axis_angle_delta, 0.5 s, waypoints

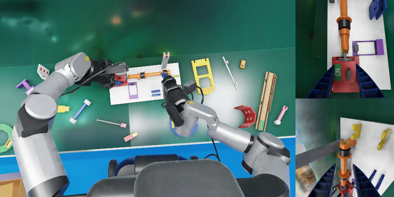R 422 -57 77, 69 21 -70, -70 -7 -71, 38. L 446 133 52, 2 -50 -86, -100 -6 1, 42. Camera 184 21 1071, 15 -1 -99, -6 -100 0

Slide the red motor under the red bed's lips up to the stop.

right position: 0.0 0.0 0.0; rotation: 0.73 -0.67 -0.15 0.1; gripper: 3.9
left position: 0.0 -0.8 0.0; rotation: 0.07 -0.24 -0.97 0.2; gripper: 3.9
